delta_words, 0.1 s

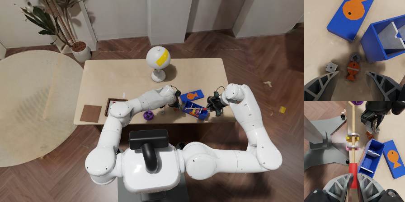R 336 1016 491, -33 94 11, 5 -9 99, 12. L 171 1190 600, 37 92 16, 67 -14 -73, 39. Camera 1251, 0 88 47, 100 0 0

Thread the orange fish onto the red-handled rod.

R right 0 close 12 L right 7 down 11 near 1 tipaway 3 cw 7 tipleft 4 open 1
